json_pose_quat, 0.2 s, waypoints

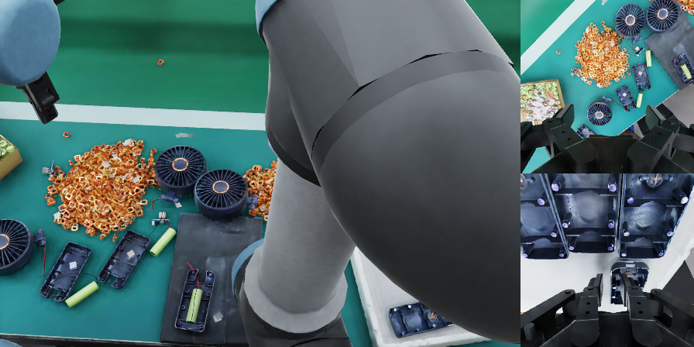R 204 -358 43, -17 57 -81, -96 -29 0, 21. L 333 194 302, -1 0 -100, -67 -75 1, 85. Camera -114 -116 838, 54 3 -84, 5 -100 0
{"right": {"position": [0.204, -0.358, 0.043], "rotation": [0.186, -0.764, 0.565, 0.249], "gripper": 0.021}, "left": {"position": [0.333, 0.194, 0.302], "rotation": [0.003, 0.934, -0.357, -0.007], "gripper": 0.085}}

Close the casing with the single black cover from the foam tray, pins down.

{"right": {"rotation": [0.186, -0.764, 0.566, 0.249], "gripper": 0.000}, "left": {"position": [0.333, 0.195, 0.302]}}
